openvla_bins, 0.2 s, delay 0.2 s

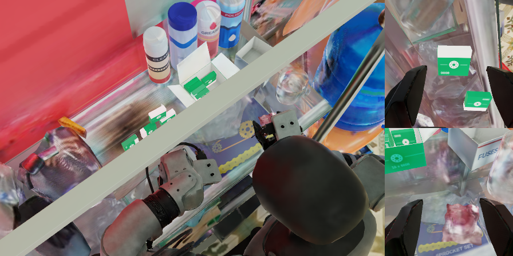R 170 -18 999, -32 -63 71, 93 -33 13, 54. L -39 142 936, -6 43 90, 31 86 -39, 59. Camera 959, 0 -39 -92

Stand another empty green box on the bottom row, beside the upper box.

131 128 131 124 130 130 172 129 128 129 127 124 131 187
